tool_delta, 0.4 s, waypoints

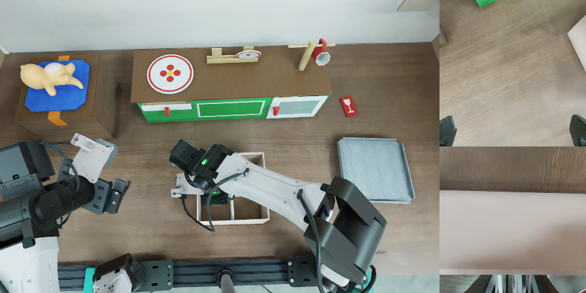R -13 720 144, -1 100 3, -4 -3 100, 20. L -239 561 137, 18 87 47, 93 1 -37, 84. Camera 791, 0 94 35, 100 0 0

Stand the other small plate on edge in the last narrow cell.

R499512436489512513506 L500500500500500500501
